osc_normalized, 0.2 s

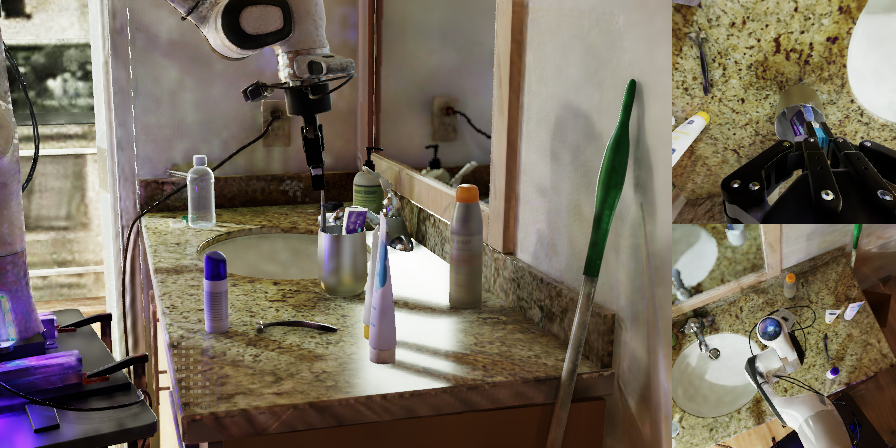R 510 -140 189, 7 -12 -99, 46 88 -7, 11. Camera -118 -1457 450, 44 87 -22, 89 -45 0

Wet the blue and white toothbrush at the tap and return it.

[-0.002, -0.003, -0.036, 0.000, 0.000, 0.000, 1.00]
